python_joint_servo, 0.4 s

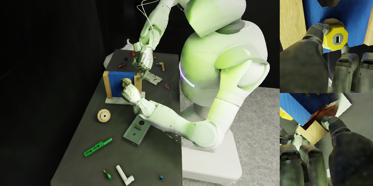R joints 129 -31 -45 111 -128 -7 13, 412 -21 212, 51 4 -86, -5 -100 -8, 40, tips -53 -66 200, -52 -117 200, -29 -73 101, -9 -76 96, 11 -84 87. L joints 35 -38 34 86 -119 -38 11, 484 22 162, 47 -79 -40, 71 6 70, 42, tips -48 71 197, -48 124 197, -23 80 98, -2 81 92, 15 86 84. Camera 364 727 826, 4 -70 -72, -100 -5 0
right.servo_j([2.257, -0.540, -0.789, 1.946, -2.232, -0.119, 0.224])
right.gripper.move(0.040)
right.move_thumb(-0.053, -0.066, 0.200)
right.move_index(-0.052, -0.117, 0.200)
right.move_middle(-0.029, -0.073, 0.101)
right.move_ring(-0.009, -0.076, 0.096)
right.move_little(0.011, -0.084, 0.087)
left.servo_j([0.607, -0.669, 0.598, 1.501, -2.070, -0.656, 0.183])
left.gripper.move(0.042)
left.move_thumb(-0.048, 0.071, 0.197)
left.move_index(-0.048, 0.124, 0.197)
left.move_middle(-0.023, 0.080, 0.098)
left.move_ring(-0.002, 0.081, 0.092)
left.move_little(0.015, 0.086, 0.084)

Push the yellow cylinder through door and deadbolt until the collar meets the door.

right.gripper.move(0.000)
right.move_thumb(-0.054, -0.066, 0.200)
left.servo_j([0.609, -0.659, 0.594, 1.501, -2.082, -0.654, 0.170])
left.gripper.move(0.000)
